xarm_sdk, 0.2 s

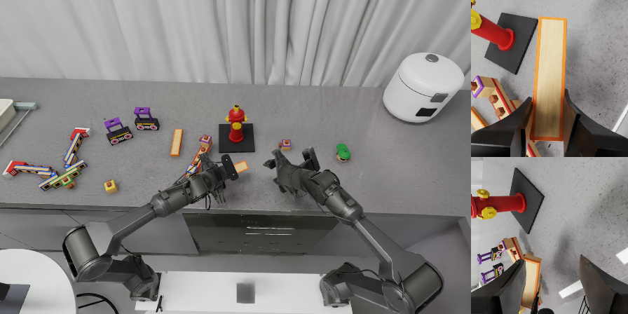R 289 -99 142, 58 41 -70, -55 -43 -71, 56. L 284 71 111, 60 -21 -77, -77 -39 -50, 31. Camera -145 11 870, 55 1 -83, 3 -100 0
right.set_servo_cartesian([288.8, -98.6, 141.7, -134.4, -1.5, -53.2])
right.set_gripper_position(479)
left.set_servo_cartesian([284.3, 71.0, 111.0, -146.9, -23.4, -77.7])
left.set_gripper_position(265)

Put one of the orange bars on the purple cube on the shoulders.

right.set_servo_cartesian([271.0, -82.4, 155.8, -132.9, 11.3, -58.0])
right.set_gripper_position(489)
left.set_servo_cartesian([276.0, 47.9, 106.7, -142.7, -21.0, -85.3])
left.set_gripper_position(0)
